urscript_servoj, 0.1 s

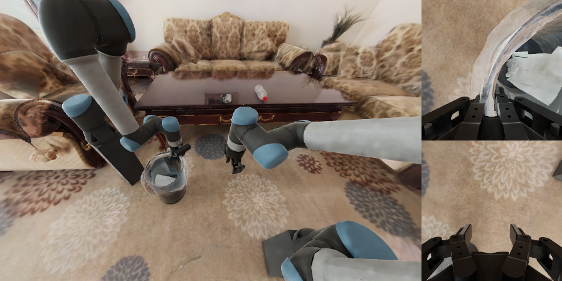R joints -153 -94 131 -130 -90 92, 144 -180 459, 3 4 -100, -66 -75 -5, 55. L joints -264 -52 132 -170 -90 19, 140 146 314, -1 0 -100, -95 31 1, 5. Camera -204 -239 957, 64 31 -70, 45 -89 1
servoj([-2.6641, -1.6383, 2.2843, -2.2641, -1.5701, 1.6102]) # right
rq_move(90) # right
servoj([-4.6059, -0.9099, 2.3040, -2.9639, -1.5793, 0.3347]) # left
rq_move(239) # left

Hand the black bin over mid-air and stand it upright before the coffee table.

servoj([-4.5041, -0.9323, 2.1378, -2.7803, -1.5981, 0.0186]) # left
rq_move(254) # left
